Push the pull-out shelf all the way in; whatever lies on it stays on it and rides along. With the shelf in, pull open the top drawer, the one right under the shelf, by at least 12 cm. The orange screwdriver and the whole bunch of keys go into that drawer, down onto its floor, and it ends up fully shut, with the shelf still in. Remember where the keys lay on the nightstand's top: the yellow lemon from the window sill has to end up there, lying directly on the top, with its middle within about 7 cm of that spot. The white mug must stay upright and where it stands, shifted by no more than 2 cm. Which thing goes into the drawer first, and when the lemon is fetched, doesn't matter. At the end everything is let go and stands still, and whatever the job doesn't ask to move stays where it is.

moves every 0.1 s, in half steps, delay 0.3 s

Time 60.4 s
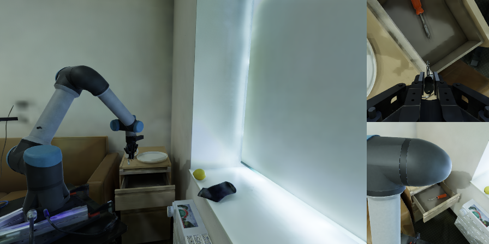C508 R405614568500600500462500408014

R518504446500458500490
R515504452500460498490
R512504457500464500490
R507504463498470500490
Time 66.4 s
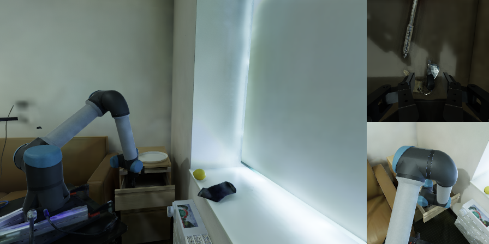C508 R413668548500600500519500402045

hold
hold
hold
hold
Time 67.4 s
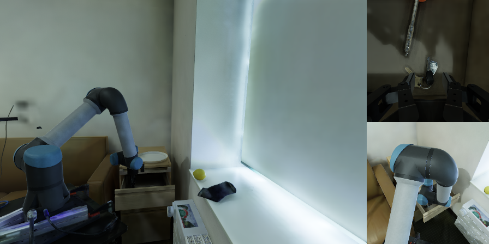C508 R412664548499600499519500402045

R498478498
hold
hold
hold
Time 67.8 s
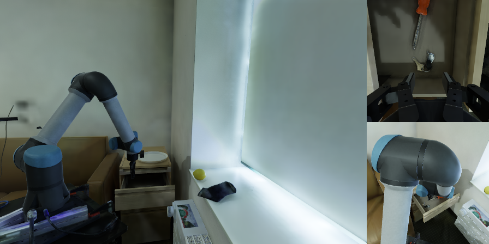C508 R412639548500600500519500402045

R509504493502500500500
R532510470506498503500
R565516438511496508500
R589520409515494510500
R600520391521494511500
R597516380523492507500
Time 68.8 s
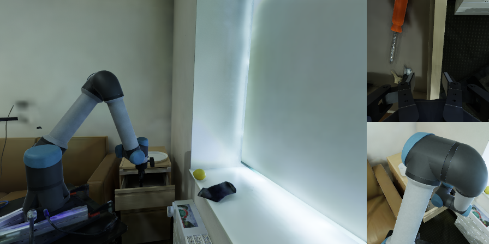C508 R433644525492599514524515404045

R515496476506498499500
R507496495
R502496502
hold
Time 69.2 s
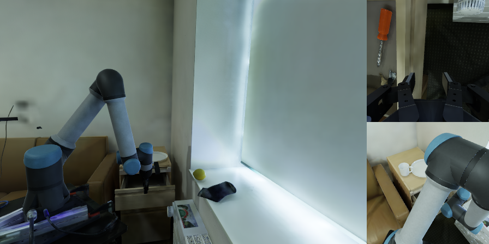C508 R441645511492597524526525407045

hold
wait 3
R503508506506498501464
R504516515514498504464
R503524519520496505460
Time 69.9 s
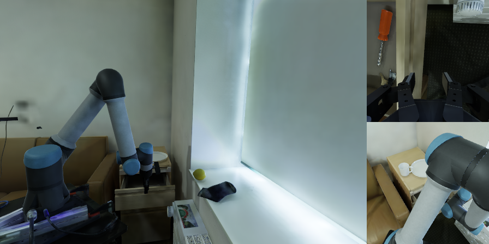C508 R442644510492597525527526407045

R503526521521496507472
R503528521519496507488
R503528521519496507500
R503526523519496507500
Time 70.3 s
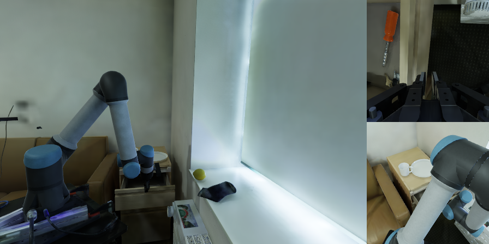C508 R442646512491594531527533409012

R503524523519496507500
R500518528515498506500
R500514528512498504499
R498508532508498503499
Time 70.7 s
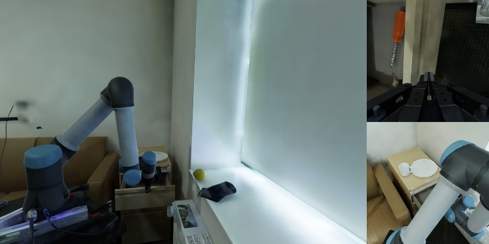C508 R443651517485589544528546416001

R498506532506498503499
R495506534506500503499
R495506534506500503499
R495506534506498503499
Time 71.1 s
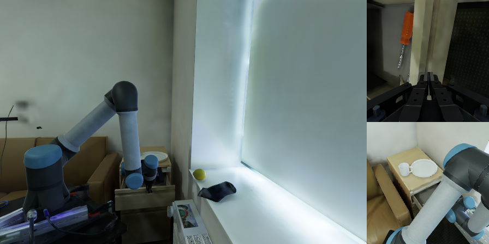C508 R443652522483585550528553420001

R495504536506498503499
R495504536508498503499
R495504536508500503499
R495504534508498503499
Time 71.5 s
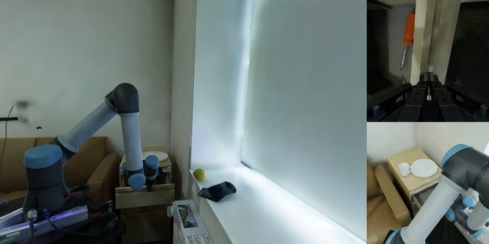C508 R443652528482583553528556422001

R495506534506498503499
R495506536506498503499
R495506536506500503499
R493504535506500503499
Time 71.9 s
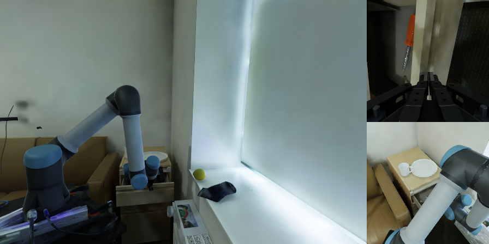C508 R442652534480580557527560425001

R493504533506498503499
R495504536508498503499
R495506536508498503499
R495506536507500505499
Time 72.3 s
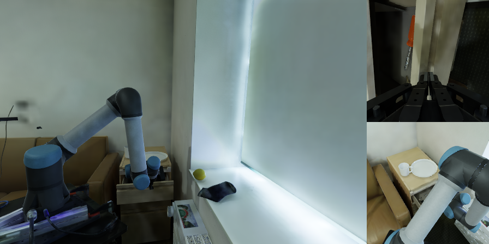C508 R442653540479578559527563427001

R493504535506498503499
R495504534506498503499
R493504535506498503499
R495506534505500505499
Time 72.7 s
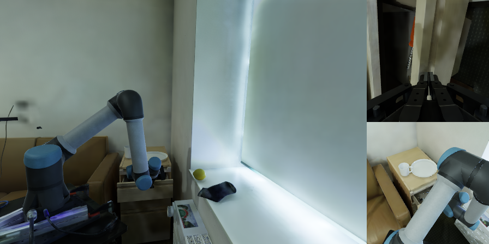C508 R441653545477575562526566430001

R493506535506500503499
R495506534506498503499
R493506535508498503499
R493504535508498503499
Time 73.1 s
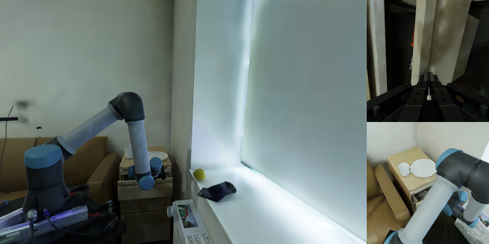C508 R441653551476572565525569433001

R493506535506500503499
R493504533
R493506533504500503499
R491504533
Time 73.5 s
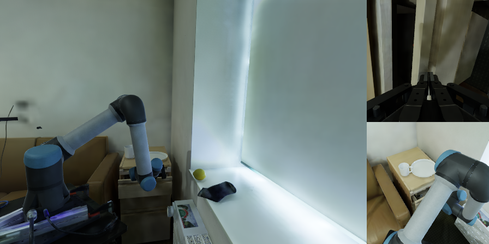C508 R440653557474569568525573436001

R491506535
R489506535
R489506533
R489506533
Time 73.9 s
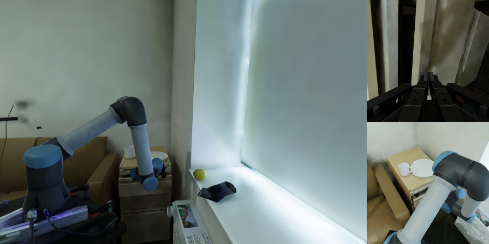C508 R440653563474567570524574437001

R489506533
R489506533
R489506533
R490506525
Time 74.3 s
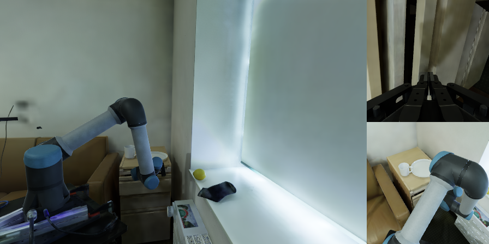C508 R439653569474567570524574438001

R493506519
R494506511
R494508511
R495508509
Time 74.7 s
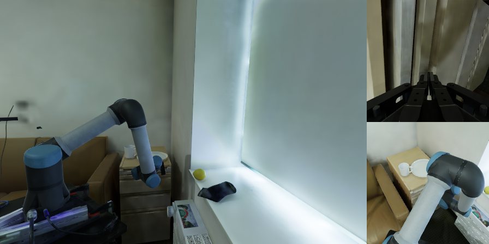C508 R438652574474567570524574438001

R495508509
R495506505
R495506503
R496506501
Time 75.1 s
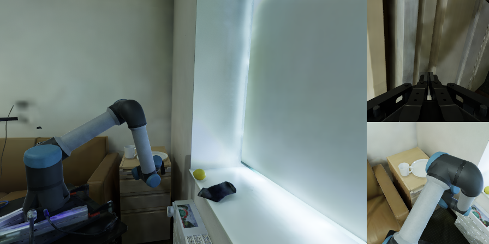C508 R438653575474567570524574438001

R496506501
R497500494
R500494484
R501486476
R505484477
R505480477500500500517
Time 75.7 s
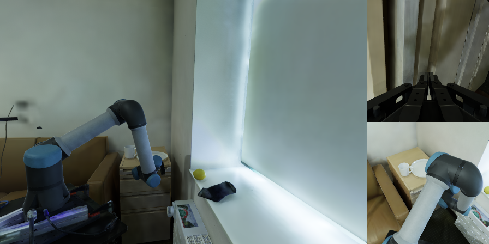C508 R437653576474567570524574437001

R507478479500500500517
R505474478500500500538
R507474481500500500526
R507472481500500500540
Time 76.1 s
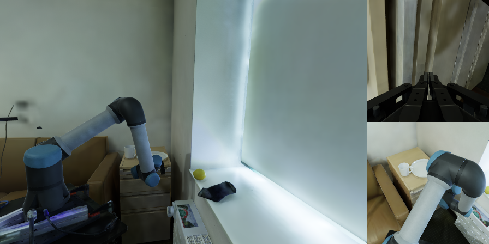C508 R437650571473567569524574437008

R507472481500500500530
R505472480502500500540
R505474480502500500536
R504482486500500500523
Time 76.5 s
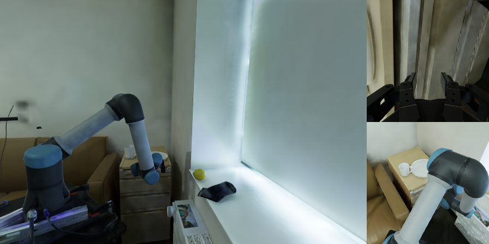C508 R438647569473567569524574437040

R503490492500500500510
R502496498
R502496498
hold
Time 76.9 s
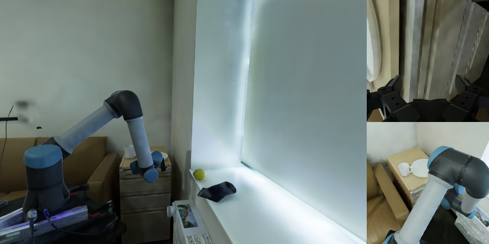C508 R439643566473567569524574438085

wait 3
R508498497499502496500
R530496486496504487500
R565492469489508474500
R600486449483512463500
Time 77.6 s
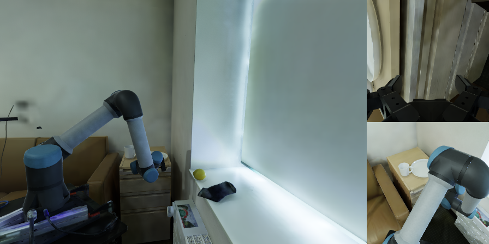C508 R439642565473567569524574438085

R629474431478516453500
R650462412475520446500
R662444393472524440500
R667428376468528439500
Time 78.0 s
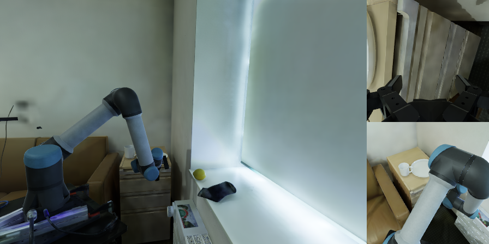C508 R451641559489575565532565431085

R662412363466532439500
R652402353468534443500
R632396353469534449500
R606398361472534456500
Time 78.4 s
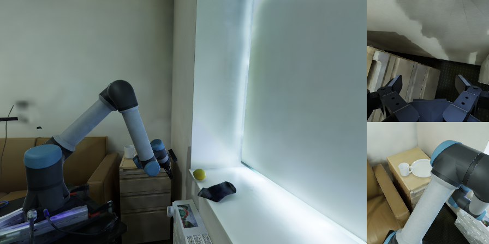C508 R480631539527583549539537416085

R582406378477530464500
R556426403482524471500
R533452438488514482500
R514478472495506491500
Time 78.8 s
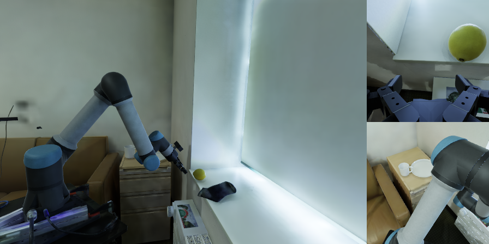C508 R503613514560576524527509404085

R505494493
hold
hold
hold
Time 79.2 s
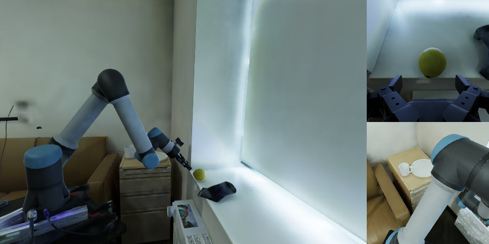C508 R509605503569571514519500402085

R508504499
R519510497
R527516496
R529518496
R529518498
R527520498
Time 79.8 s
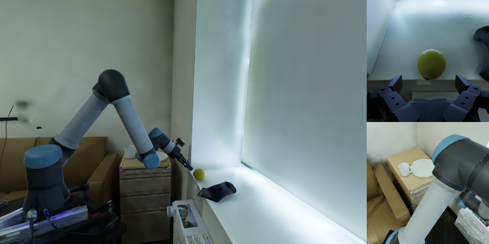C508 R511605503570570514519500402085

R524524501
R524526503
R523526505
R523526505
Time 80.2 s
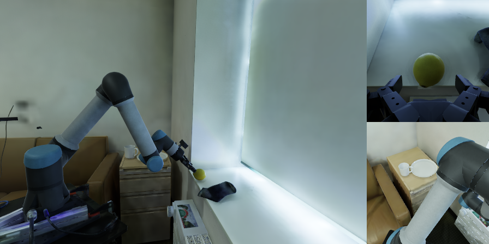C508 R515607502570570514519500402085

R523526505
R523526505
R523526505
R523526505
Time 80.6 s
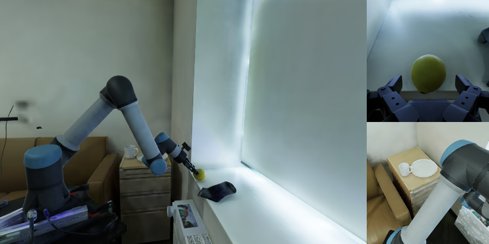C508 R519612503570570514519500402085

R520524503
R516520502
R512518502
R512514504
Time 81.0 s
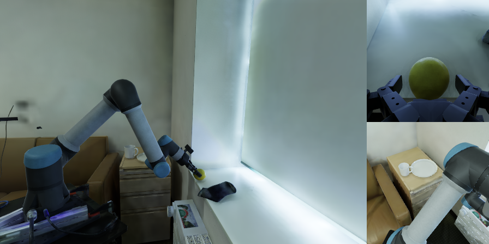C508 R523615504570570514519500402085

R508512501
R504508501
R500506500500500502460
R500504502500500502460
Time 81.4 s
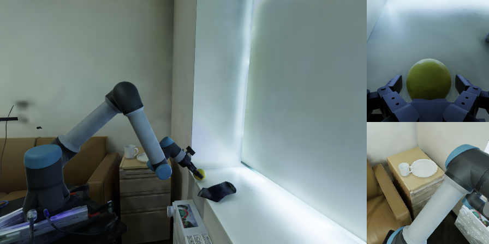C508 R525618504570570514519500402085

R500502502500500500460
R502500502500500500460
R500498500500500500460
R500498500500500502460
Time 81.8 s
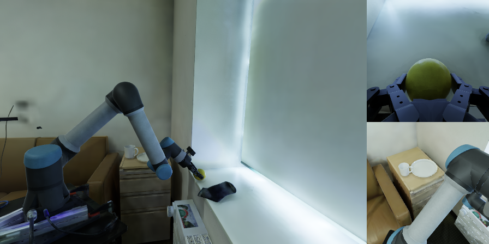C508 R525618504569571514519500402063

R496486501500500500460
R494476501
R488470498
R484472498
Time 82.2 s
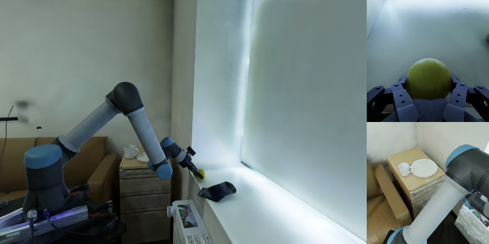C508 R526618504569571514519500402058

R480474497
R478476497
R478476499
R476476499
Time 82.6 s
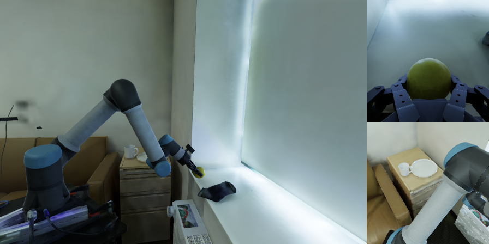C508 R524614504569571514519500402058

R484482500
R492490501
R497496504
R497496504
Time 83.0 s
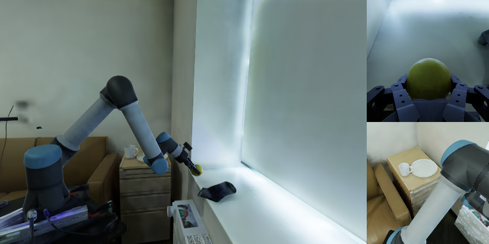C508 R520611503569571514519500402058

R498496502
R500496502
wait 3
R489500521500496500490
R460504573500484500490
R411510647500466500490
R353518712500448500490
R295526752500434502490
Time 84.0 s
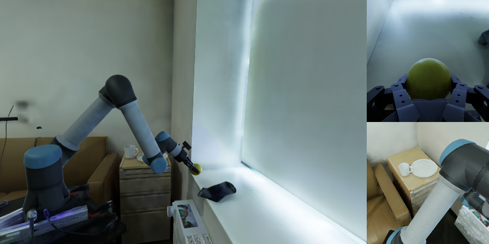C508 R518610505569571515521500402058

R351522669500454502490
R319524671498450502490
R269528682498442500490
R292526661498448500490
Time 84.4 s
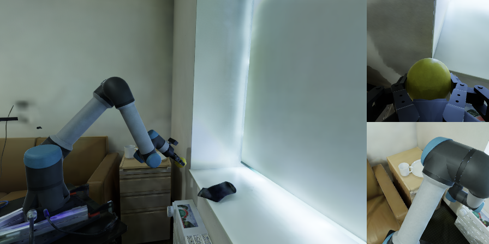C508 R492612542561571535550500413058

R279526637500448502490
R250526625500442502490
R275524608500450502490
R292522576500454500490
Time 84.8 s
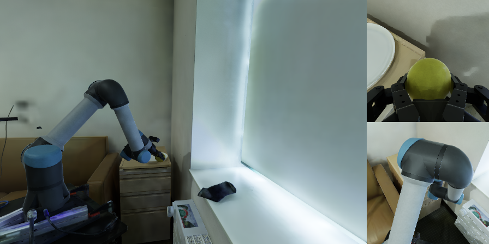C508 R457615571548571552574500433059

R300520557500458500490
R263522560500450500490
R350516530498470500490
R432512511498486500490
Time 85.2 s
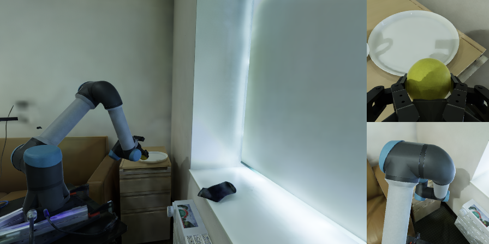C508 R418617589530570564591500458059

R482510501
R498508498
R500508498
R500508498
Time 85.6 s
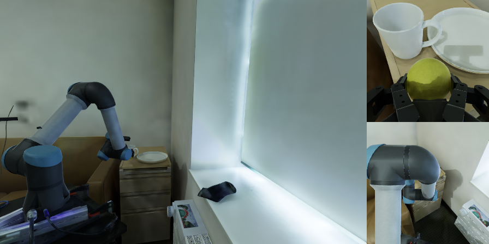C508 R393619595518571569597500475059

R500506500
hold
hold
hold
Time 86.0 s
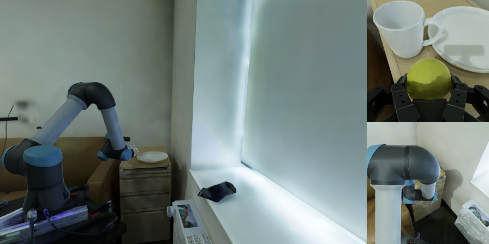C508 R392620595517571568597500476059

hold
R502510500
R502520500
R500526500
R500522500
R500516500
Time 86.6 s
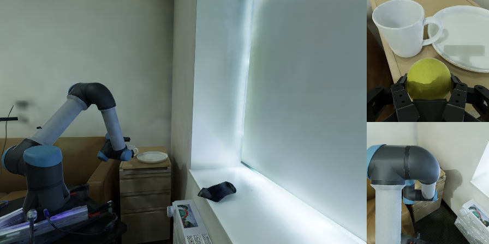C508 R392621595517571568597500476059

R500512500
R502510500
R502510500
R502506502
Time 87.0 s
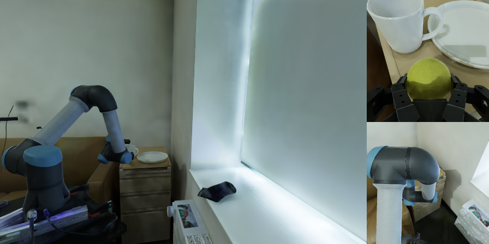C508 R392625595517571568597500476059

R500502502
R500498500500500500527
R500500500500500500527
R500500500500500500527
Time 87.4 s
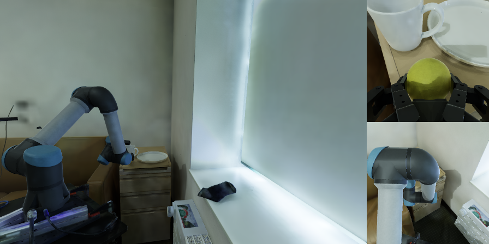C508 R393626595517571568597500476059

R500498500500500500520
R500500500500500500507
R498500500
hold
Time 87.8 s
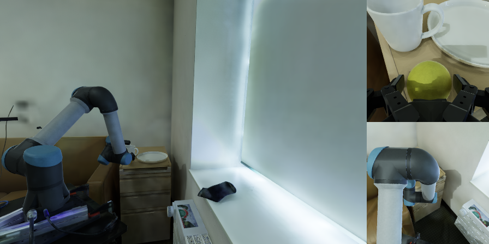C508 R393626595517571569597500476078

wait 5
R497490492
R496482483
R495476477
R497476479
R497474479
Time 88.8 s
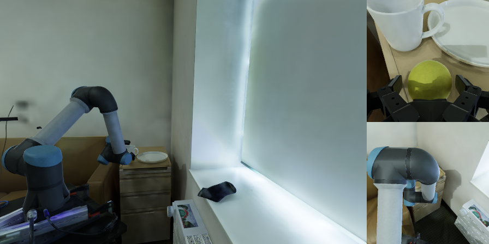C508 R392625594517571568597500476085

R497474479
R497474477
R499474478
R499474478
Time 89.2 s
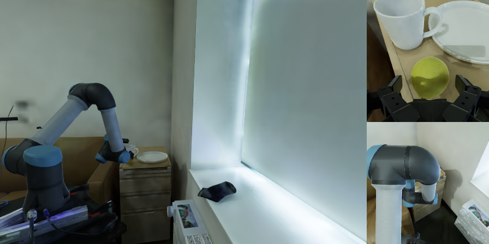C508 R391622590517571568597500476085

R499474478
R497474479
R497472479
R500482486
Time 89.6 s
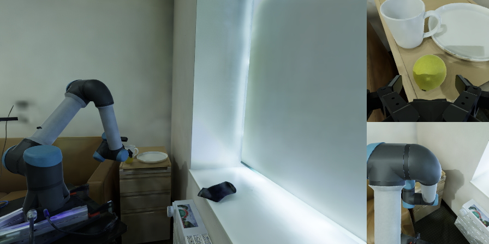C508 R390618586517571568597500476085

R503492492
R504498501
hold
hold
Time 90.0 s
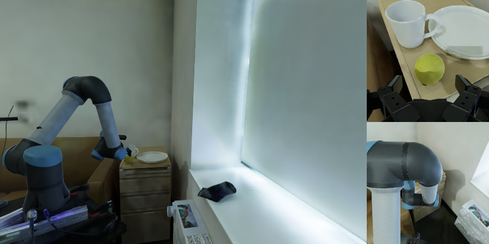C508 R389614583517571568597500476085

hold
hold
hold
hold
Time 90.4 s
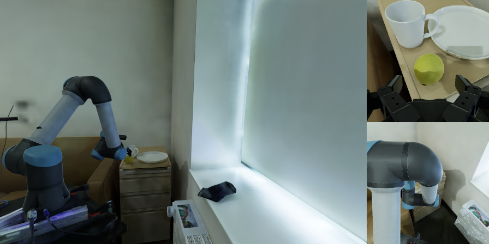C508 R389614583517571568597500476085

hold
hold
hold
hold
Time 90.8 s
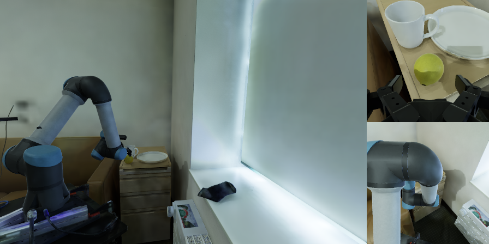C508 R390614583517571568597500476085

hold
hold
